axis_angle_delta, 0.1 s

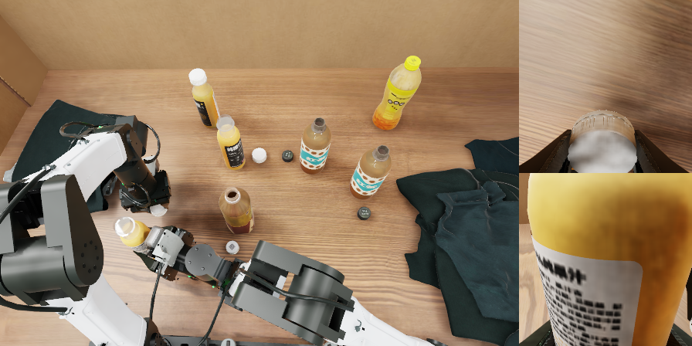R 218 305 65, 34 94 -5, 94 -34 0, 53. L 307 300 44, -13 -2 -99, 32 -95 -2, 38. Camera 49 8 752, 44 7 -89, 4 -100 -6

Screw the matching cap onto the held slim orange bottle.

right position: 0.0 0.0 0.0; gripper: 3.3
left position: 2.2 -0.7 6.3; rotation: 0.08 -0.08 0.99 23.8; gripper: 3.1
